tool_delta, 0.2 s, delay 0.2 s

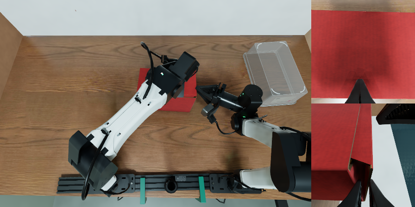R 157 639 314, -88 7 47, -4 -100 8, 10. L 34 611 310, 1 89 46, 100 2 -5, 0. Camera 820, -2 93 37, 100 2 0

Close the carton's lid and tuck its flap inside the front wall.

R506516446500503507514 L477501520499489504500
